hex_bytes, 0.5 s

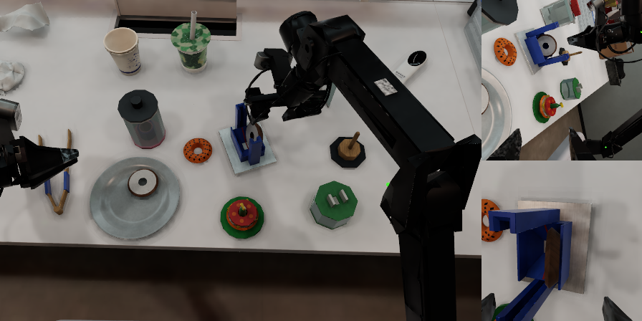R 69 625 427, -36 93 6, 89 33 31, 74. L -269 550 293, 86 33 39, 42 -89 -17, 34. Camera 737, 2 88 47, 100 -2 0

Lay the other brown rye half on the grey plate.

8037FE8038008008002858008008008008008009E3
